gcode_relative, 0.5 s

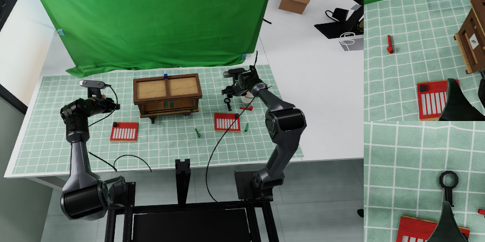R 428 -240 111, 34 1 -94, 12 -99 3, 38. L 303 314 256, 63 -11 -77, -16 -99 1, 26. Camera -170 45 951, 48 -3 -88, -5 -100 1

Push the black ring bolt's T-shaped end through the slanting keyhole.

T1 G91 G1 X-4.6 Y1.8 Z-12.6 A0.6 B2.6 C-0.5 S38.8
T2 G91 G1 X-30.4 Y6.1 Z-12.5 A-0.5 B-7.4 C-2.4 S27.4
